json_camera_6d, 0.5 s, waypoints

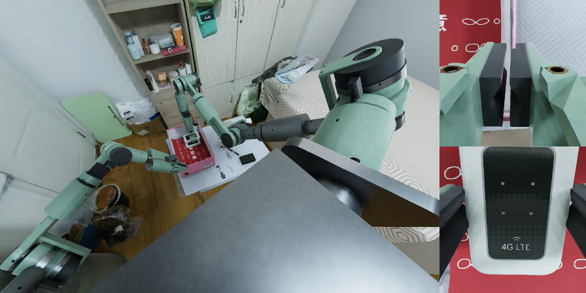R -168 -59 887, 1 57 82, 40 75 -53, 54. L -184 104 760, 53 28 80, 39 76 -52, 3. Base. Head -38 55. Camera 787, 0 -57 -82
{"right": {"position": [-0.168, -0.059, 0.887], "rotation": [0.917, -0.335, 0.218, 0.399, 0.748, -0.530], "gripper": 0.054}, "left": {"position": [-0.184, 0.104, 0.760], "rotation": [0.753, -0.590, -0.292, 0.390, 0.757, -0.524], "gripper": 0.003}, "base": [0.000, 0.000, 0.000], "head": [-0.656, 0.966]}

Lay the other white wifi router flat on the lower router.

{"right": {"position": [-0.169, -0.046, 0.910], "rotation": [0.914, -0.341, 0.221, 0.406, 0.751, -0.521], "gripper": 0.051}, "left": {"position": [-0.184, 0.104, 0.760], "rotation": [0.753, -0.590, -0.292, 0.390, 0.757, -0.524], "gripper": 0.000}, "base": [0.000, 0.000, 0.000], "head": [-0.655, 0.965]}
